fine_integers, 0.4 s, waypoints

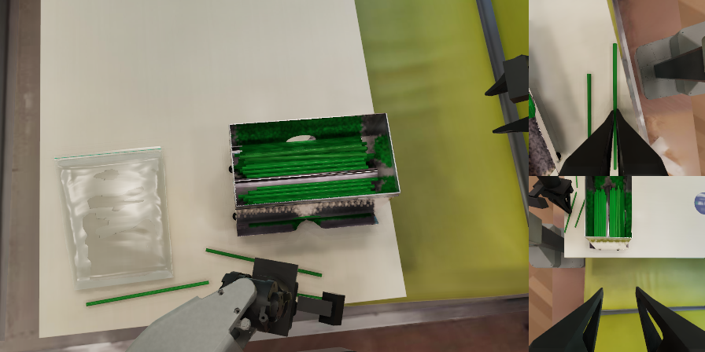R 529 -266 254, 9 44 -89, 100 -1 9, 48. L 336 20 14, 6 -29 -96, -96 26 -14, 4. Camera 305 96 844, 27 -8 -96, -10 -99 5
52941,-26619,25380,-19868,-20196,-5577,4838,33640,2030,1396,17955,-23907,4126,404

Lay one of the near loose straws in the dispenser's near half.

52944,-26621,25376,-19870,-20194,-5577,5024,33853,2011,3997,17953,-23907,4128,0
